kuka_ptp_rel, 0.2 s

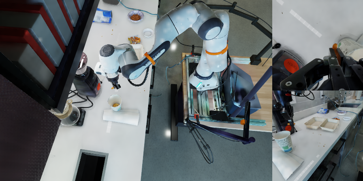R joints 6 18 17 -101 -7 120 -14, 598 232 154, 2 0 -100, -63 78 -2, 8. Camera 407 732 1114, 5 -45 -89, -100 -9 -1

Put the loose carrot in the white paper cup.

PTP_REL {A1 1.27, A2 1.00, A3 0.89, A4 1.24, A5 -0.82, A6 -0.15, A7 -0.75}
GRIP(0.0)
